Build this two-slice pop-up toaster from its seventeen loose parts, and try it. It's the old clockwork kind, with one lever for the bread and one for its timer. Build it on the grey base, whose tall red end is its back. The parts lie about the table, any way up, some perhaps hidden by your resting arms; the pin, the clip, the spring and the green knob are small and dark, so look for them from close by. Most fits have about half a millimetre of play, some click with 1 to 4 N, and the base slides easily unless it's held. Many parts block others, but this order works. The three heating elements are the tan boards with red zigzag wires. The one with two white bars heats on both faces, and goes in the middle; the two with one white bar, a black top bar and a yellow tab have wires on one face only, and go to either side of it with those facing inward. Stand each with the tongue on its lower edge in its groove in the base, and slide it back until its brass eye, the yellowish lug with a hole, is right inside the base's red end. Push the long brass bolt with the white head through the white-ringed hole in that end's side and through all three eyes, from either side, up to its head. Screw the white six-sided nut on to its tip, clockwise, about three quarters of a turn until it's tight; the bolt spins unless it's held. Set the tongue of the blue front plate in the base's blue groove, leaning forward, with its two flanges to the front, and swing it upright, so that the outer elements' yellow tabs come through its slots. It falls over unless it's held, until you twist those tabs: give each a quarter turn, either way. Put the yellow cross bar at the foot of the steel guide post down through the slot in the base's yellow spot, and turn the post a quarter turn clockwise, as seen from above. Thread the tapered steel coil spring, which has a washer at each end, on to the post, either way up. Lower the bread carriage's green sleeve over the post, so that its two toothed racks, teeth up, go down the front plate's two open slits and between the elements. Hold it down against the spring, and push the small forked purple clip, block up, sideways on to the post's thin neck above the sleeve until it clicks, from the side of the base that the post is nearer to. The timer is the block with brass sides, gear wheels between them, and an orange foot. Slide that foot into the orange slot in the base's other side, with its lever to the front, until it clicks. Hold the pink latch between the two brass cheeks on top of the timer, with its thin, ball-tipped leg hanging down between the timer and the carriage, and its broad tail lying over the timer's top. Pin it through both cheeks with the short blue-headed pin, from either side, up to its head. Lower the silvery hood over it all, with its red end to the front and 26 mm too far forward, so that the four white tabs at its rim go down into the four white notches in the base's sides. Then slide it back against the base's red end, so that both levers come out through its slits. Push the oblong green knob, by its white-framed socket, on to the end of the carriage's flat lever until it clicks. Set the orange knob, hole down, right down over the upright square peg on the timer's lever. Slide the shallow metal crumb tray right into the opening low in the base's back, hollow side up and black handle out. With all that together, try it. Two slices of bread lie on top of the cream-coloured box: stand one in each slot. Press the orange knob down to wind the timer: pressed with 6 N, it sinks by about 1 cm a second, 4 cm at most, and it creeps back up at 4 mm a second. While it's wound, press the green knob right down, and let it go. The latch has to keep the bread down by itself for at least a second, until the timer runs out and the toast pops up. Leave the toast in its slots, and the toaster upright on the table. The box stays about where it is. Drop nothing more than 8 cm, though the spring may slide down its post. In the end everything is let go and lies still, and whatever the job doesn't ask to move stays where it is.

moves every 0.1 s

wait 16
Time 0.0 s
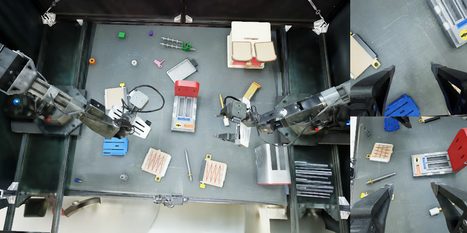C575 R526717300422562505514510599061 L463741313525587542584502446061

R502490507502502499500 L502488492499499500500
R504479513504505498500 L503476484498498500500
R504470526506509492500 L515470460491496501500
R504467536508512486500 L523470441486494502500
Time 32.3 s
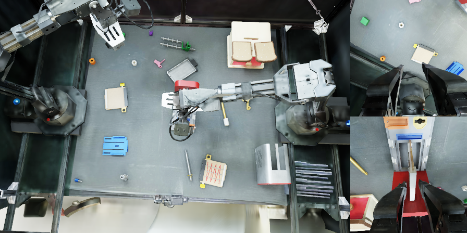C575 R504734327503597526401500512019 L444699364507600504554500416031

R499499496
R499499494
R499499494
R498490489
R496481484499498501500
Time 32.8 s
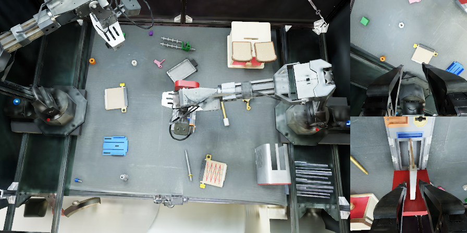C575 R504733327504596526401501513019 L444699364507600504554500416031

R495475482499498502500
R496473481499497502500
R498469480498498502500
R501465480498499503500
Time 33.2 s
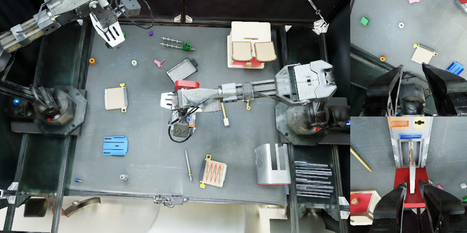C575 R504729325505597526401502512019 L444699364507600504554500416031

R507477458494499505500
R512491438491500506500
R521509424489500505500
R527521423489501504500
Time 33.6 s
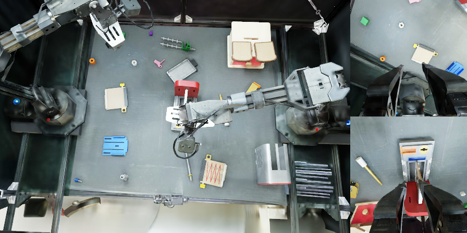C575 R508728307502599517401499515019 L444699364507600504554500416031

R533528430489503503519
R536532436489504502519
R534532447490504502511
R532532454491503501500
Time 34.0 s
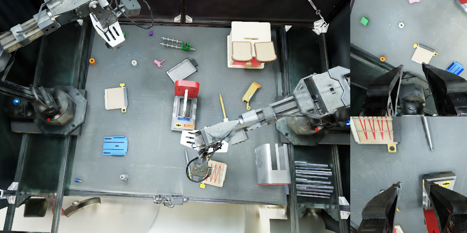C575 R520741288501600506402500521037 L444699364507600504554500416031

R525530466493503501500
R520528473495502501500
R513523482497501501500
R509521487
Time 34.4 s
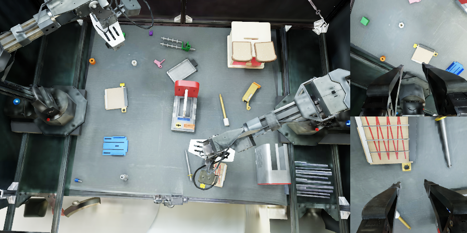C575 R525750282499600501403499524038 L444699364507600504554500416031

R506513491
R505507492
R504503492
R504501491
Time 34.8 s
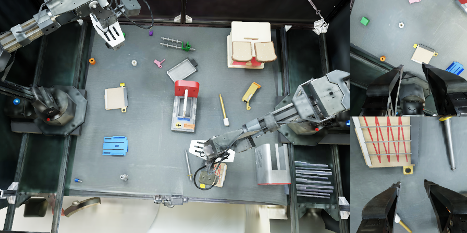C575 R525753282499600501403499524038 L444699364507600504554500416031

R504501491
R504501491
R504501491
R503501492
R503501493
R502501495
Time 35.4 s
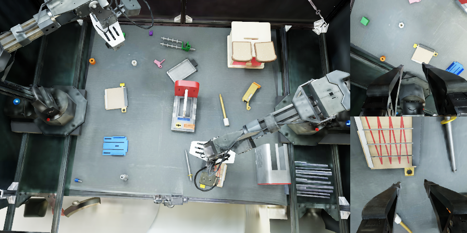C575 R526753281499600501403499524038 L444699364507600504554500416031

R502501495
R502501495
R502500495
R502500495
R502500495
R502500495
R502500495
R502500495
R502500495
R502500495
R502502495499500499500
R502504494
R502506495
R501508495
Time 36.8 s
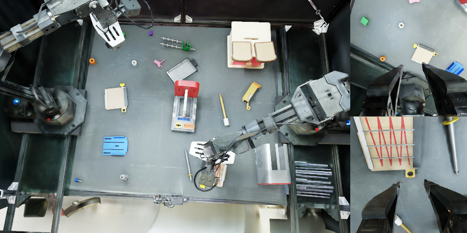C575 R526754280500600500403500524038 L444699364507600504554500416031

R501509495
R502509496
R502506496
R502503496
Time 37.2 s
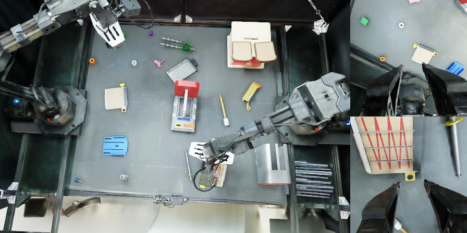C575 R526756280500600500403500524038 L444699364507600504554500416031

R502501496
R502501496
R502501496
R503501496
R502501496
R502501496
R502501496
R502501496
R502501496
R502501496
R502500497
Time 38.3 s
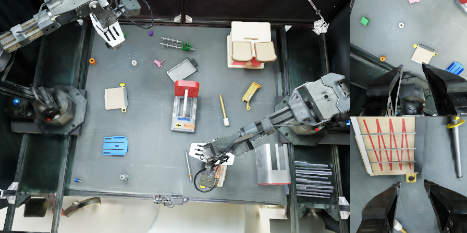C575 R526757279500600500403500524038 L444699364507600504554500416031

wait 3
R500501499
R500503499
R500505499
R500507499
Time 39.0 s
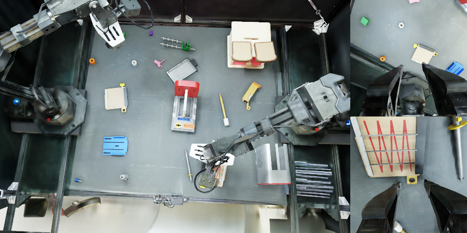C575 R526758279500600500403500524038 L444699364507600504554500416031

R500506499
R500505499
R500503500
hold
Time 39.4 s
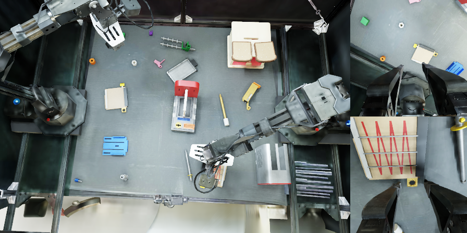C575 R526759279500600500403500524038 L444699364507600504554500416031

hold
hold
R500501500500500500462
R500501500500500500462
R500501500500500500477
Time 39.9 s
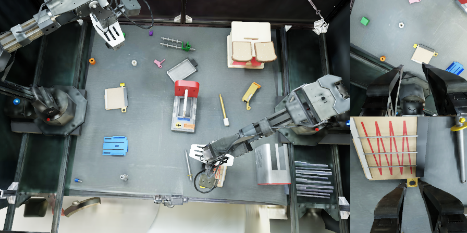C575 R526759279500600500403500524018 L444699364507600504554500416031

R500501500500500500483
R501501500500500500483
R501501500500500500483
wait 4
R498486500 L510497493501509498500
R496472499500500501490 L520494487502518495500
R489449500499501506490 L534488474503531491500
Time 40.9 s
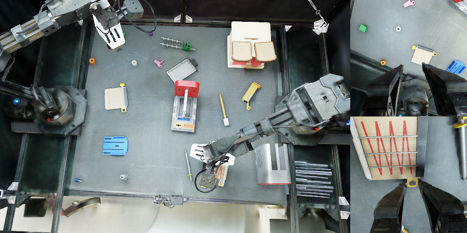C575 R527756279502600501403501524018 L448697361511599504542499409031

R479431499499502511490 L543484465504540488500
R471423502498504517490 L547480456505545486500
R465420505498505521490 L548478451505547485500
R461420510498506526490 L545477445506547485508
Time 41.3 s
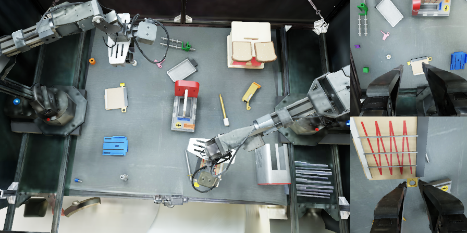C575 R520736279487599500405488527018 L461692348526597500494502400031

R458420512498507529490 L542476442507546484508
R457422515497508533490 L539476436507546483505
R456423518496509535490 L536474433507546482500
R462428517495508534490 L530474429507545482500
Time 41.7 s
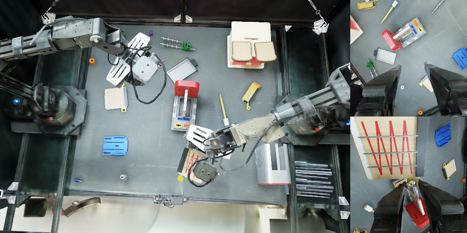C575 R505710283450587501420453536018 L476682324543589487437520425038

R467433516494506532490 L526474428507543482500
R475442513494504528490 L521475427506541481500
R481450511495503525490 L517475427506539481500
R487460508496502520490 L512480432505534483500
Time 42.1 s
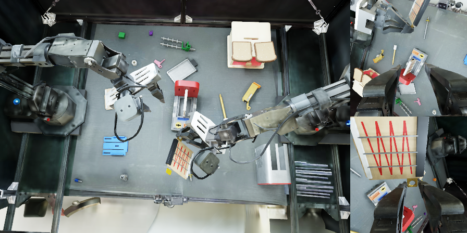C575 R497693286426567499439433543018 L483673300552580470416543468038

R491468506497500516490 L509485437504530485500
R494479506498500509490 L507492448503523488500
R496487506498501505490 L507497455502519490500
R498491506499502503490 L507503467501512493500
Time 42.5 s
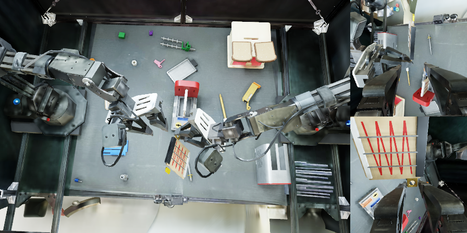C575 R495688286420560497445429543018 L485671283553574459417556494038

R498491506499502503490 L507507475500507496500
R498491505 L504506486500504499500
R498492505 L501505492
R498491504 L499503496
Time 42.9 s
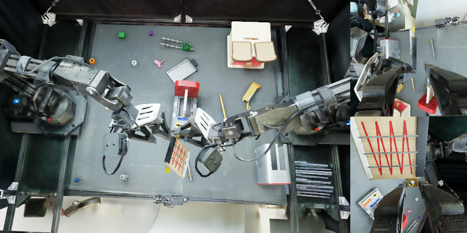C575 R495688286420560497445428543018 L487672278553573457419558498038

R498492505 L499502497
R498491505 L498501497
R498491505 L498501497
R498491505 L498501497
R498491505 L498501497
R498491505 L498501497
R498493504 L499501497
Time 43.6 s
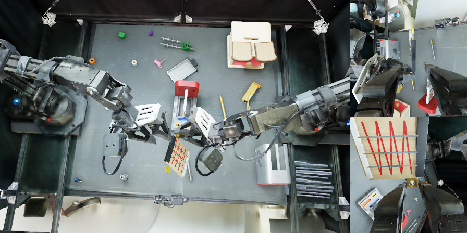C575 R495687287419559497446428544018 L487672278553573457419558498038

R499494502 L499501498
R499496501
R499497501
R499497501
R499497501
R499497501
R499498501
R499498500
R499498500
R499498500
R499498500
R499498500
R499498500
R500498500
hold
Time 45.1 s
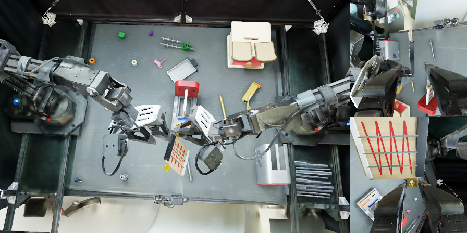C575 R495686288419558498447428545018 L487672278553573457418558498038

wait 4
L500502499
L501504498500500499500
L503505496
L505504496
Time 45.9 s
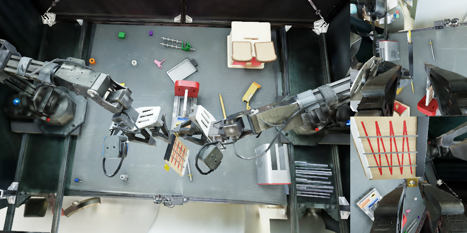C575 R495686288419558498447428545018 L487674277553573456419558499038

L504503497
L504504498
L505505498
L505505498
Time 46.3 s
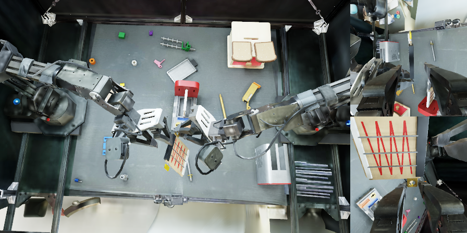C575 R495686288419558498447428545018 L488675276553573456419558498038

L504505497
L505505498
L504505497
L503503499
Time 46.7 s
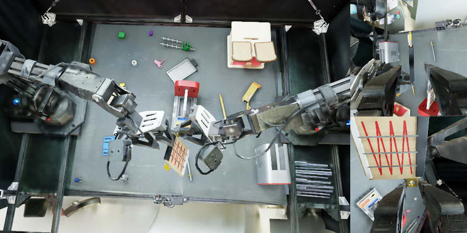C575 R495686288419558498447428545018 L489676275553573456419558499038

L502502499
L502501500
L502501500
L502501500
L502501500
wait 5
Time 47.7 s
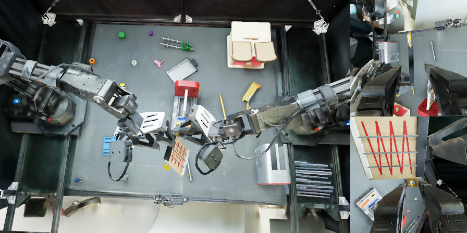C575 R495686288419558498447428545018 L489677275553573456419558499038

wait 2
L502500500
L502500499
L504502498
L504503497
L504503498
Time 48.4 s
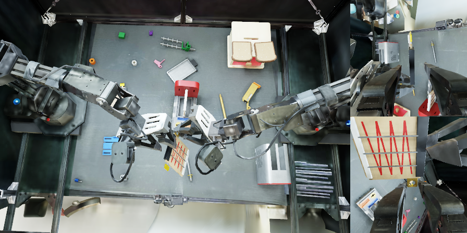C575 R495686288419558498447428545018 L490678274553573456419558499038

L503502498
L503503498
L503504498
L503503498
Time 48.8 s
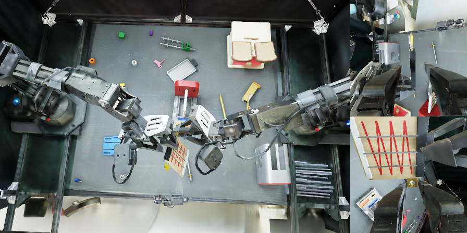C575 R495686288419558498447428545018 L492679274553573456419558498038

L503503498
L501503499
hold
hold
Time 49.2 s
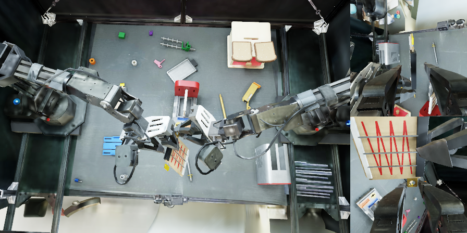C575 R495686288419558498447428545018 L492680273553572456419559498038

hold
L500500500500500500462
L500500500500500500462
L500500500500500500476
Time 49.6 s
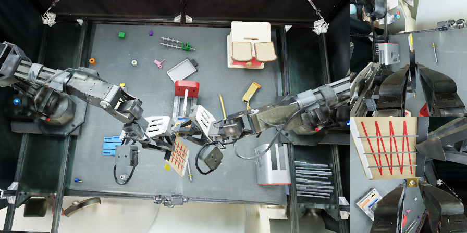C575 R495686288419558498447428545018 L492680273553573456419559499009

L500500500500500500492
L500501500500500500492
L500500500500500500492
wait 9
R499502499500500499515
R498505499501499498515
R506502497501499498512
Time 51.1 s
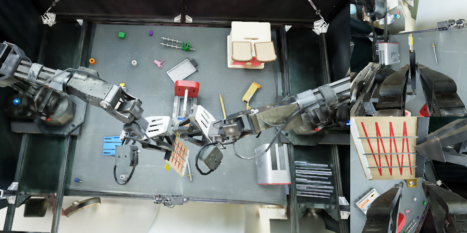C575 R495686287419558498447427544030 L492680273553573456419559499009

R514500496
R518496496
R519495496
R518496496
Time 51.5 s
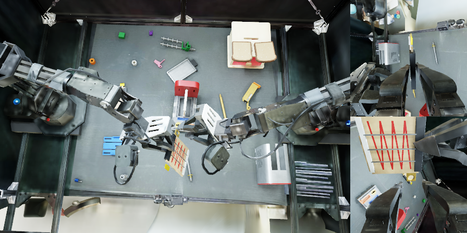C575 R499683288419558498447427544031 L492680273553573456419559499009

R518496496
R524498499496503494500 L491503511503500502492
R530499500492507490500 L481506522505500505492
R545507498488511483500 L468512540509500508492
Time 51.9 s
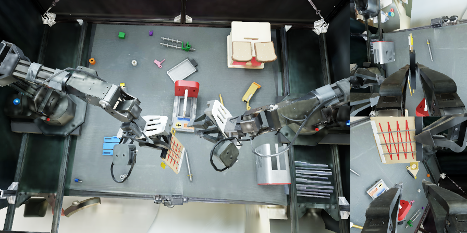C575 R507682289423564500445434551031 L488683276549577459416554502009

R557511492486513477500 L461515553512499510492
R566516485485513472500 L463528559517499516492
R570520482486513469500 L467538560519498521492
R567524479488512468500 L490546557521498525492
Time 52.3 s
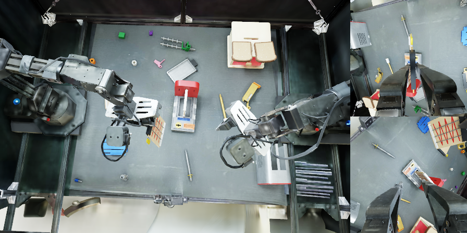C575 R529687286447585499440464572031 L477694295532592477407535511009

R562525476490511468500 L512551556521498528492
R552524476493510470500 L535545548517498522492
R546524475495509471500 L548536541512497516492
R537522477498507474500 L543535533508498509492
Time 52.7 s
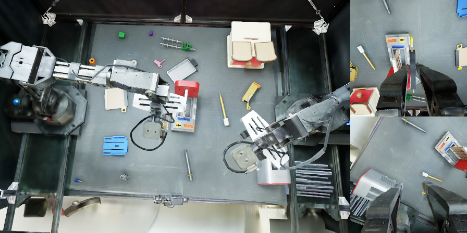C575 R545693279474596495444489582031 L486709309508600495401509513009

R529520479499505478500 L533538529505498506492
R518513486500502486500 L520538523503499503492
R509507491500500493500 L513535519502499502492
R505504495500499497500 L506527515
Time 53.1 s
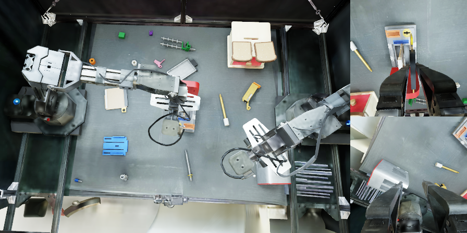C575 R551697275491599494448500585031 L495723316502600500401502512009

R504504496 L500523512
R504504496 L498513508
R503504496 L498505506
R504504497 L498500505
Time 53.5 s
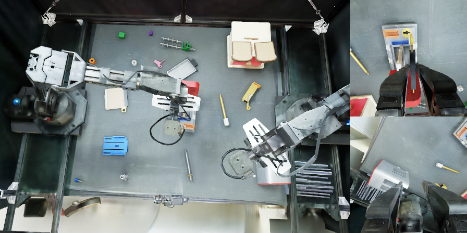C575 R551697275491599494448500585031 L496729318501600500401501512009

R503504496 L499498505
R503503496 L499498505
R503504496 L499498504
R504504497 L499498504
R504504497 L499499503
R503504496 L499498504
R503503496 L499498503
R504504497 L499498503
R503504496 L499498503
R503503496 L499499504
R504504497 L499498503
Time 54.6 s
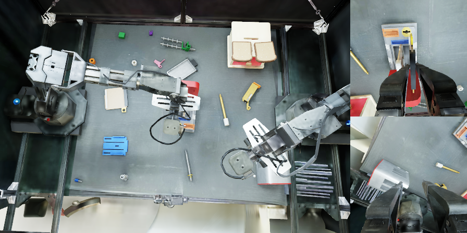C575 R551697275491599494448500585031 L496729318501600500401501512009

R503504496 L499498503
R503504496 L499498503
R504504497 L499499502
R503504496 L499499502
R504504497 L500497502
R503504497 L499499502
R503503496 L499498502
R503504496 L499499502
R504504497 L500497502
R504504497 L499498502
R504504497 L499499502
R503504496
R503504496 L500498501
R503504497 L500497502
R503503498 L500497502
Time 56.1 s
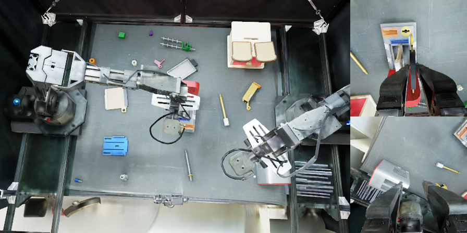C575 R552697274491599494447501585031 L496729319501600500401501512009

R503503498 L500498501
R502503498 L500498500
R502502499 L500498499
R502502499 L501497499
R502502499 L500497499
R502502499 L500498499
R502502499 L501497499
R502502499 L501497499
R502502499 L500498499
R502502500 L500498499
R502502499 L500498499
R502502499 L501499501
R502502499 L501501502
R502502499 L500502502
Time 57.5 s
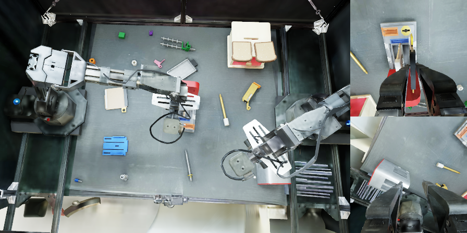C575 R552698274492599494447501585031 L496730319501600500401501512009

R502502499 L500504502
R502502499 L500505502
R502502500 L500503502
R502502499 L500502501
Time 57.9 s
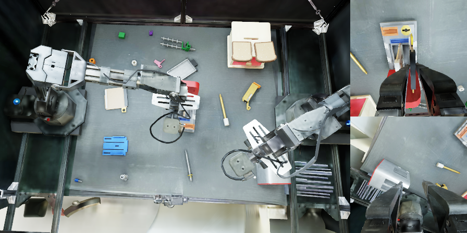C575 R552698274492599494447501585031 L496731319502600500401502512009

R502502499
R502502499
R502502499
R502502499
R502502499
R502502500
R502502499
R502502499
R501502500
R501502500
R501502500
R501502500 L500502500
R502502500 L500504500
L500504500
L499506501
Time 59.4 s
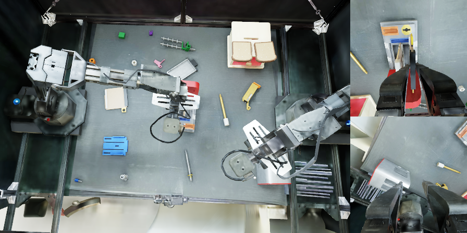C575 R552698274492600494447501585031 L496731320502600500401502512009

L499505500
L499504500
L499503500
L499503500
L499503500
L499503501
L499503500
L499503500
L499503501
L499503500
L499503500
L499503500
L499503500
L498503500
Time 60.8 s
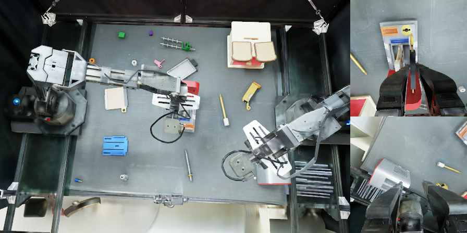C575 R552698274493600494447501585031 L496732320502600500401502512009

L499502500
L499502500
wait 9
L500502500
L500503500
L501503501
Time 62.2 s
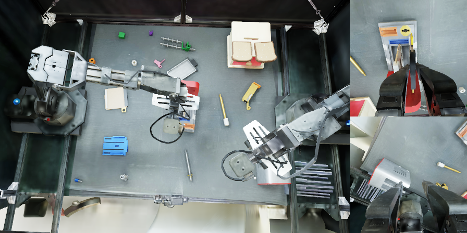C575 R552698274493600494447501585031 L496733320501600500401501512009

L501503500499499500492
L500503500
L500503500
L500502500
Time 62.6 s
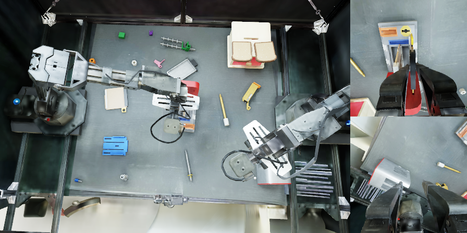C575 R552698274493600494447501585031 L496734320501600500401501511009

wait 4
L500501502
L500501503
L500501504
L501501506
L500501508
L501501509
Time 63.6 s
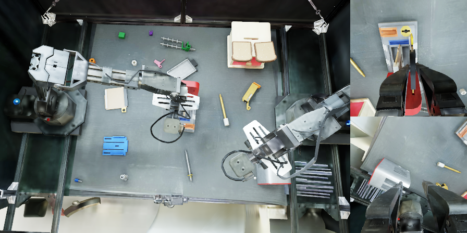C575 R552698274493600494447501585031 L496734320501600499401501512009

L501500511
L501501512
L501501513
L501501515
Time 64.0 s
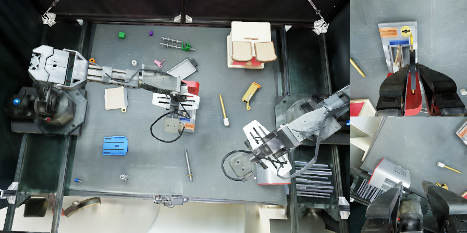C575 R552698274493600494447501585031 L496734320501600498401501512009

L501500516
L501500517
L502500517
L502500513
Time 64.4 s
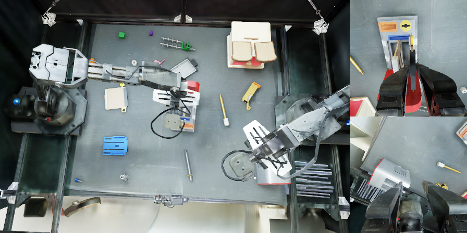C575 R552698274493600494447501585031 L496734323501600499401502512009

L501500510
L502500510
L502500510
L501500509
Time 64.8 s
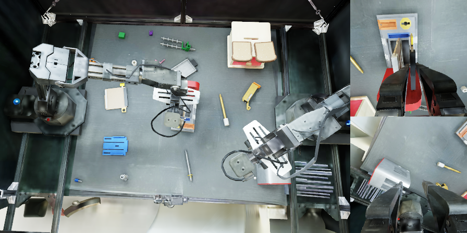C575 R552698274493600494447501585031 L496734324501600499401502512009

L502499508
L501500506
L501500506
L501500506
L501500506
L501500506
L501500505
L501500505
L501500505
L501500505
L501500505
L501500504
L501500505
L501500504
L501500504
L501500504
L501500505
